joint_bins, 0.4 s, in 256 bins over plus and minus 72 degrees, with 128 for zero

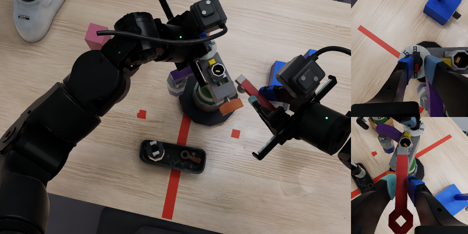R joints 29 62 -40 109 59 26 -31, 296 -93 252, 41 59 -69, 82 -57 0, 14. L joints -48 -16 41 75 -39 -27 57, 389 10 204, 36 -47 -81, -81 -58 -2, 9. Camera 128 11 821, 19 4 -98, 19 -98 0

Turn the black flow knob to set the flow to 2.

128 128 128 128 128 128 128 0 128 125 128 129 125 123 127 0
